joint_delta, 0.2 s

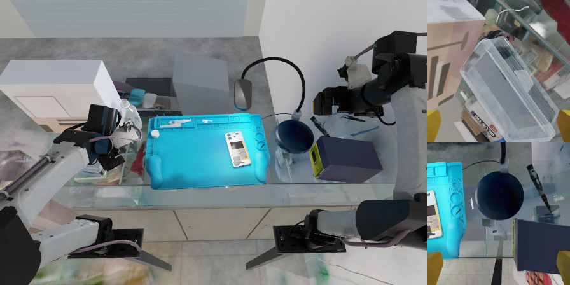R joints -11 77 94 -81 -6 -9, 280 -349 289, 44 2 -90, -1 -100 -3, 93. L joints -10 67 42 -38 -24 52, 279 333 116, 49 33 -80, -66 -45 -59, 94. Camera -114 2 762, 52 -3 -85, -2 -100 2

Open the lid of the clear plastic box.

R494503530487498482501 L500500500500499500500
